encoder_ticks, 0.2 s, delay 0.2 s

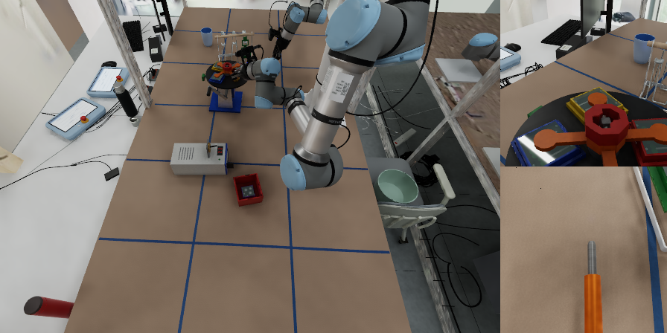R joints 7 -102 128 -69 73 84, 267 -326 84, 37 3 -93, 3 -100 -2, 14. L joints -29 -115 -108 -141 -87 -25, 468 47 265, 51 -64 -57, -79 -61 -1, 0. Camera 377 1107 1048, 1 -55 -83, -100 -3 1
2129,887,3505,1264,2881,3003,14,1719,738,821,442,1053,1759,0

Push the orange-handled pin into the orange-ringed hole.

2165,898,3501,1350,2881,2772,0,1719,738,821,442,1053,1759,0
